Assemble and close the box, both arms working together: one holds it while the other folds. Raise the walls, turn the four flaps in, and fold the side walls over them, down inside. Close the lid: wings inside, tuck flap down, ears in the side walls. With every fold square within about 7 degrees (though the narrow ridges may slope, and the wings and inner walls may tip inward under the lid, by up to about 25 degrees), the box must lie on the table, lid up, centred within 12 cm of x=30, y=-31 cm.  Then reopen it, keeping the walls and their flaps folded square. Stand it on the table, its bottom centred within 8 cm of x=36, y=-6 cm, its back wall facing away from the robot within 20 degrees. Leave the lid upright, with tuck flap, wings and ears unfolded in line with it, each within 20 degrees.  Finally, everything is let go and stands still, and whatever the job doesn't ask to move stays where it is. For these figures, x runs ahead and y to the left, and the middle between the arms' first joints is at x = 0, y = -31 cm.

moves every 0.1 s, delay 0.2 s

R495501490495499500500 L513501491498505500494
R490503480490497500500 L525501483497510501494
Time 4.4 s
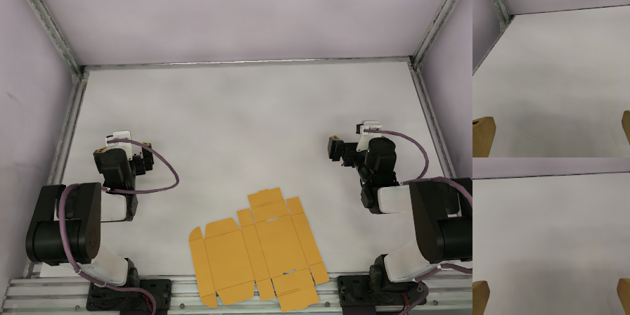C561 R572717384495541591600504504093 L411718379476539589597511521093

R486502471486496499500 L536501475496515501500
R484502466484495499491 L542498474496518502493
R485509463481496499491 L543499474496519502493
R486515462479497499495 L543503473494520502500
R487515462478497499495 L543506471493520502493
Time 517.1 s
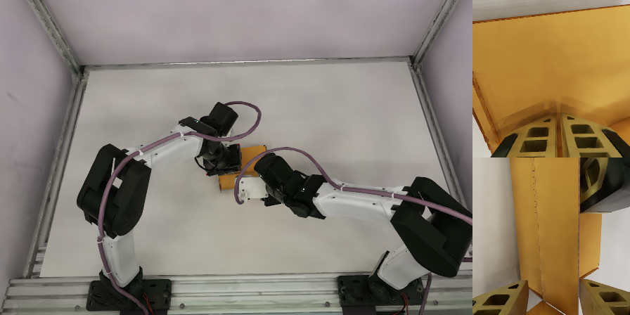C561 R508720356468573560492435576034 L490725363535593509593464506000

R499498501 L501513493495502501500
R499498501 L501513493495503501500
R499498501 L501513493495502501500
R499499501 L501513493495502501500
R499498501 L501513493495502501500
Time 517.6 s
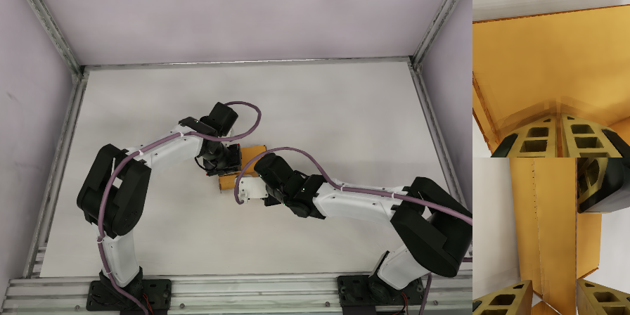C561 R508720356468573560492435575029 L490725363535593509593464506000

R499499501500500500495 L501513493495502501500
R500499501500500500495 L501513493495502501500
R500499501500500500495 L500513493496502501500
L501513493495502501500
L501513493495502501500
L501513493495502501500
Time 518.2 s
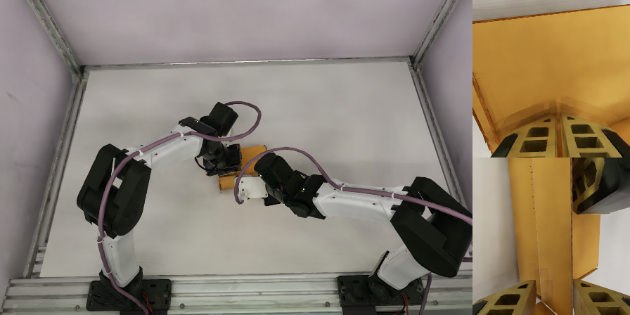C561 R508719356468573560492435575024 L490725363535593509593464506000

L501513493495502501500
L500513493495502501500
L501513493495502501500
L501513493495503501500
L501513493495503501500
L500513493495502501500
L501513493496502501500
L501513493495502501500
L500513493495502501500
L500513493495502501500
L501513493495503501500
L501513493495502501500
L501513493495502501500
L501513493495502501500
L501513493495503501500
L501513493495502501500
L501513493495502501500
L501513493495502501500
L500513493495502501500
R501502498 L501513493495502501500
R501503496 L501513493495502501500
R501505495 L501513493495502501500
R502506494 L500513493495502501500
R502508493500500500495 L500513493495502501500
R503509491500500500495 L501513493495502501500
R503509492500501500495 L500513493495502501500
R503507494500501500495 L500513493495502501500
R503504497501502501495 L501513493495502501500
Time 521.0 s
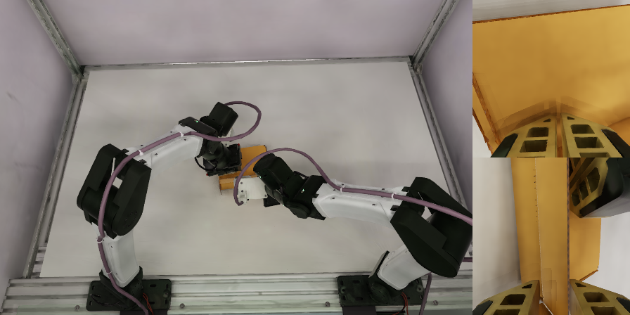C561 R508720355467573560491435575018 L490725363535593509593464506000

R503504498501502501495 L501513493495502501500
R503504498501502501495 L501513493495502501500
R503504498 L500513493495502501500
R503503498 L501513493495503501500
R502501500 L501513493495503501500
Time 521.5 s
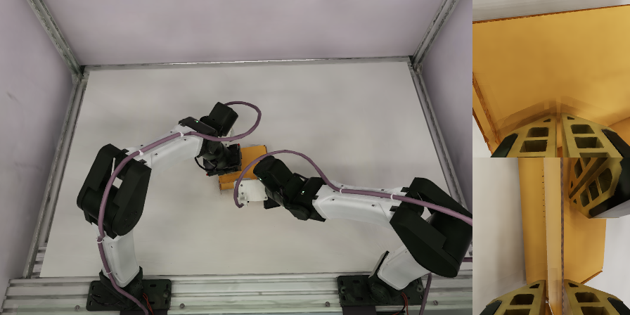C561 R508721354467574559491435576009 L490725363535593509593464506000

R501498502 L500513493495502501500
R500497502 L501513493495502501500
R500498501501501500495 L501513493495502501500
R501499501500500500495 L501513493495502501500
R500499500 L501513493495502501500
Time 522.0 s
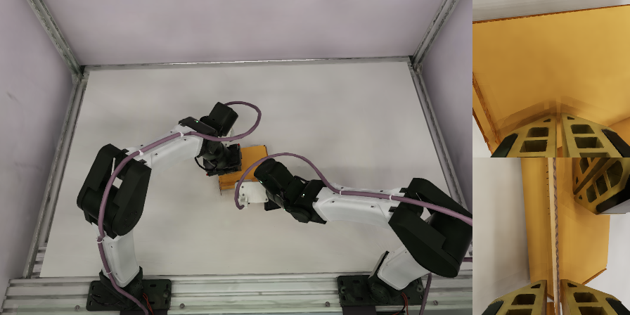C561 R508722354468573560492435575005 L490725363535593509593464506000

L500513493496502501500
L500513493495502501500
L500513493495502501500
L500507496495502501500
L500502499495502501500
L500497499496503501500
L500493498497503500500
L498485498497503499500
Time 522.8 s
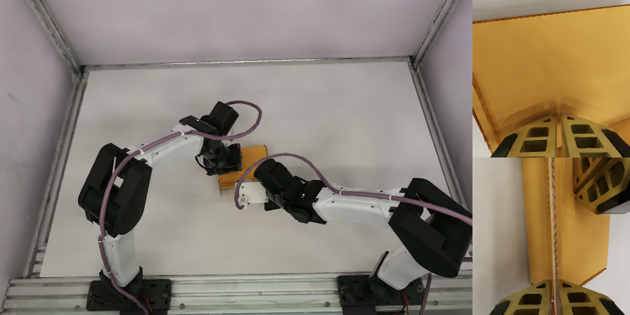C561 R508722354468573560492434575001 L490725363534594508593465507000

L496477499498503499500
L482473497501501501509
L470469498506500502509
L460465498511499503508
L465465498511499502500
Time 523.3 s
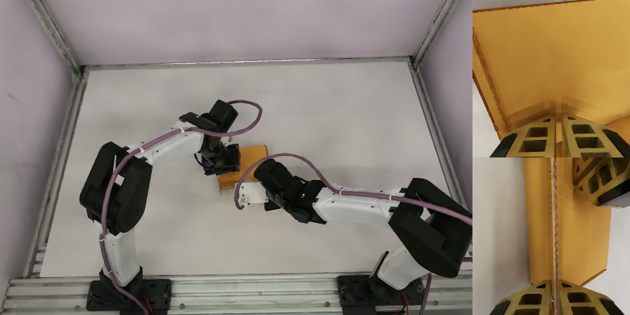C561 R508722354468573560491434575001 L487725362532595504595468507004

L471465502517499503505
L475468505522498505505
L474472506525497507508
L478469513527497506506
L486467519527497503500
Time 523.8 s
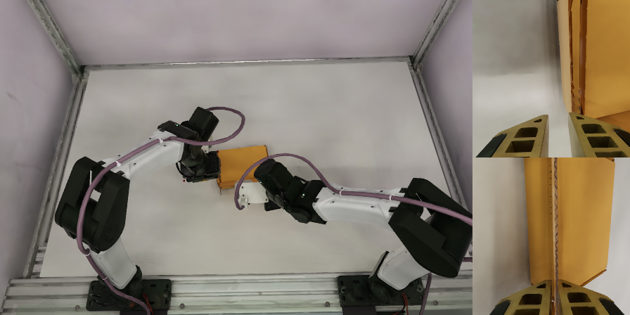C561 R508722354468573560491435575001 L472724356520597511597479509013

L492470519528497503500
L496473517529497504500
L499474516530497505506
L501472518530495504506
L503469521528495501500
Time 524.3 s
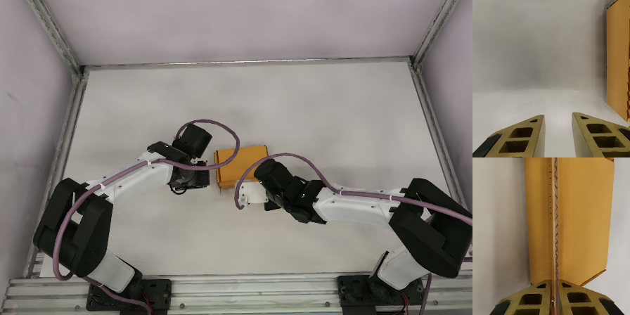C561 R508722354468573560492434575001 L463725355506596528599491509017

L503468521528494500500
L502469520528494500500
L503470518526494500500
L506468519522496497500
L508466520519496494500
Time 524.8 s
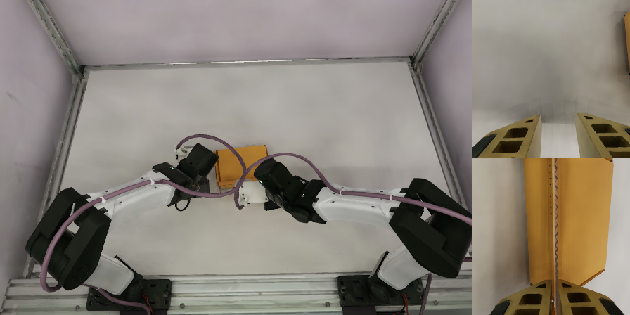C561 R508721354468573560492434575001 L459727354491588548599504510023

L510466519516497492500
L511468516513498492500
L512470514512499492500
L512470513511500492500
L511472512510500492500
